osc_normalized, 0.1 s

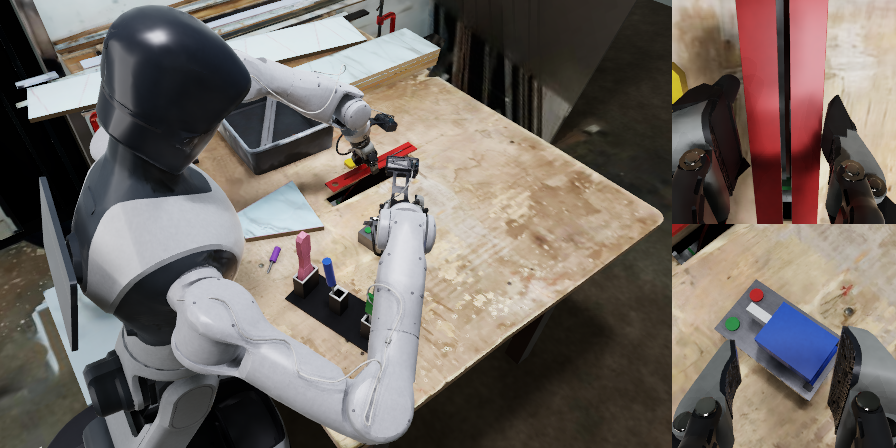R 501 -85 222, 52 67 -53, 79 -61 0, 53. L 622 224 64, 34 3 -94, 9 -100 0, 43. Camera -51 -719 1037, 35 59 -73, 86 -51 0

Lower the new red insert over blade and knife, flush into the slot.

[0.000, 0.000, 0.000, 0.000, 0.000, 0.000, 0.13, 0.004, 0.004, 0.003, 0.002, -0.002, 0.007, 1.00]
